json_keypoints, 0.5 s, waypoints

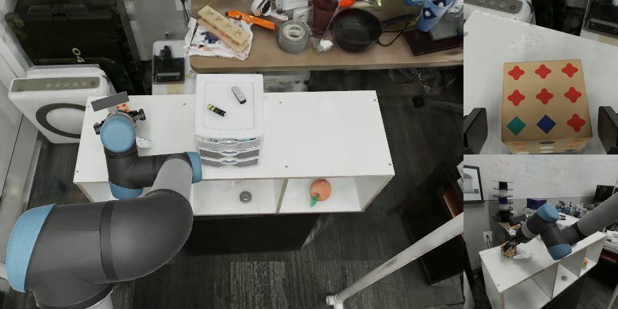R 751 236 59, 63 23 -74, 34 -94 0, 74. Camera 108 -77 1053, 46 -1 -89, -2 -100 0
{"arm": {"points": [675.2, 208.6, 147.6, 734.9, 279.9, 58.5, 766.9, 191.8, 58.7]}}

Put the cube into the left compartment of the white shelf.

{"arm": {"points": [697.5, 211.7, 123.3, 753.4, 285.0, 33.4, 789.1, 198.5, 33.7]}}
